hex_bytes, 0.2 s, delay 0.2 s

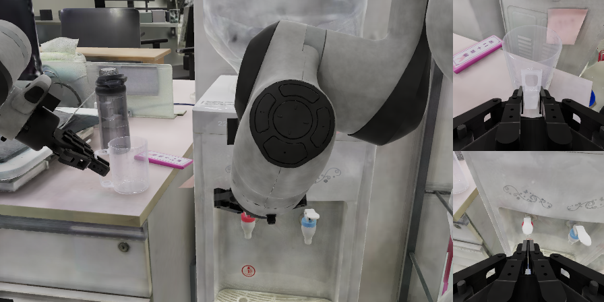R 43 318 609, -3 64 77, 100 0 4, 1. L -249 343 837, 74 64 20, 26 0 -96, 17. Camera 399, 0 35 94, 100 0 0

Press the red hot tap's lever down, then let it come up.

800800800800800800FFF8618007B5800800800FFB
